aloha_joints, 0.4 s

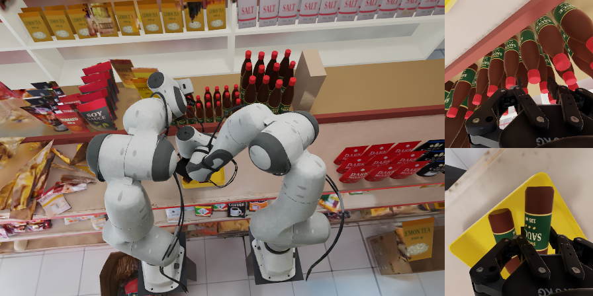R joints -8 21 46 -139 -31 151 103, 357 87 56, 1 1 -100, 61 80 1, 40. L joints -26 14 14 -122 -33 158 51, 649 93 198, 37 -24 -90, 57 82 2, 45. Camera -161 -16 1234, 47 -3 -88, -8 -100 -1
[-0.459, 0.250, 0.240, -2.134, -0.574, 2.755, 0.889, 0.52, -0.137, 0.367, 0.810, -2.432, -0.549, 2.633, 1.802, 0.46]

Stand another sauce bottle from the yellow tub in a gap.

[-0.498, 0.101, 0.285, -2.152, -0.424, 2.622, 0.793, 0.51, -0.389, 0.163, 1.058, -2.582, -0.348, 2.796, 1.503, 0.00]
